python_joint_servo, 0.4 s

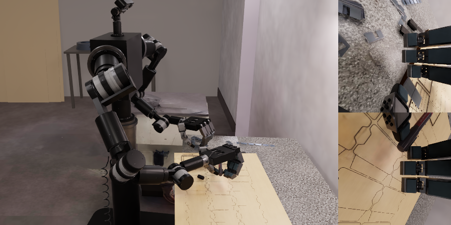R joints 116 -41 -142 -75 55 -22 -16, 515 -201 71, 11 0 -99, -99 -1 -11, 8, tips -112 -71 126, -97 -96 121, -63 -100 116, -41 -119 110. L joints -57 -93 -96 89 -143 -45 -15, 382 120 47, 17 -8 -98, 98 2 17, 17, tips -111 70 128, -99 100 124, -68 108 121, -46 128 115. Torso joints 212. Base. Camera 484 -1601 875, -15 93 -34, 99 15 0
right.servo_j([2.025, -0.719, -2.472, -1.309, 0.965, -0.379, -0.274])
right.gripper.move(0.008)
right.move_thumb(-0.112, -0.071, 0.126)
right.move_index(-0.097, -0.096, 0.121)
right.move_middle(-0.063, -0.100, 0.116)
right.move_ring(-0.041, -0.119, 0.110)
left.servo_j([-0.996, -1.616, -1.671, 1.554, -2.500, -0.789, -0.266])
left.gripper.move(0.017)
left.move_thumb(-0.111, 0.070, 0.128)
left.move_index(-0.099, 0.100, 0.124)
left.move_middle(-0.068, 0.108, 0.121)
left.move_ring(-0.046, 0.128, 0.115)
torso.move(0.212)
base.move(0.000, 0.000, 0.000)

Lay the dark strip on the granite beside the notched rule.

right.servo_j([2.021, -0.719, -2.472, -1.312, 0.953, -0.397, -0.282])
left.servo_j([-0.982, -1.615, -1.671, 1.570, -2.499, -0.786, -0.264])
left.gripper.move(0.016)
left.move_thumb(-0.112, 0.070, 0.128)
left.move_index(-0.100, 0.101, 0.124)
base.move(0.000, 0.000, -0.001)
